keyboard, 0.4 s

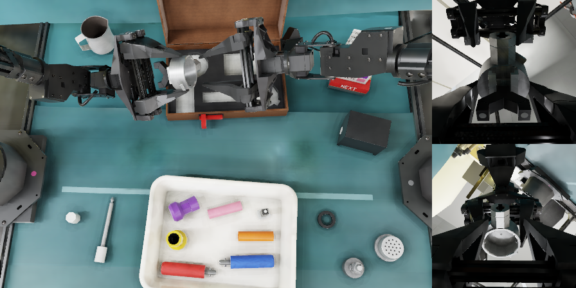R -23 595 321, -94 32 10, 12 62 -78, 43. L -74 568 300, 94 -32 -9, -14 -63 76, 54. Camera 792, -2 95 30, 100 2 0

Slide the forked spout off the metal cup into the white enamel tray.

R> a20 r6 s2 i1 q1 j1 x1 L> x41
